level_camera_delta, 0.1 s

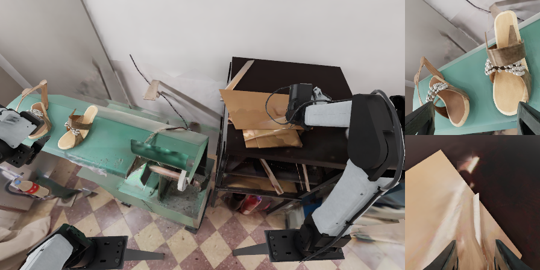R 429 569 474, 65 59 49, 61 -1 -80, 30. L -441 408 279, -2 51 86, 73 60 -34, 68. Camera 934, 1 83 55, 100 -2 0

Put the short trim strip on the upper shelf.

R513514506500498501501 L500500500500500500501
